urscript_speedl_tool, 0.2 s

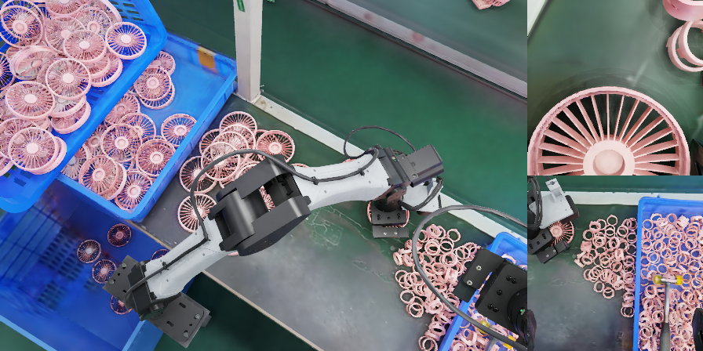R 320 543 66, 27 87 41, 86 -2 -52, 98. L 275 852 262, 32 95 -2, -4 -1 -100, 98. Camera 868, 0 93 38, 100 0 0

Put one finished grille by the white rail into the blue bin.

speedl(in_tool([0.000, 0.000, 0.000, 0.00, 0.00, 0.00]), a=5) # right
rq_move(0) # right
speedl(in_tool([-0.001, 0.001, 0.000, -0.01, 0.01, 0.01]), a=5) # left
rq_move(41) # left
